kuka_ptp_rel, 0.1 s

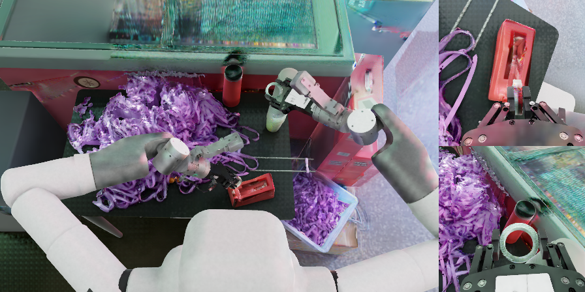R joints 81 71 -73 -112 66 25 18, 506 -133 333, 64 68 -36, 77 -56 31, 43. L joints -90 47 103 -118 -102 39 1, 323 -28 138, 6 -67 -74, -88 -39 29, 9. Camera -18 34 1106, 42 -2 -91, 0 -100 2

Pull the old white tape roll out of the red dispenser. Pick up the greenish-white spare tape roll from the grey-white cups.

R: PTP_REL {A1 -1.40, A2 -0.05, A3 -1.04, A4 -0.59, A5 -3.32, A6 -4.39, A7 0.13}
R: GRIP(32.9)
L: PTP_REL {A1 1.23, A2 3.49, A3 0.78, A4 0.57, A5 1.14, A6 -1.11, A7 -4.33}
L: GRIP(0.0)
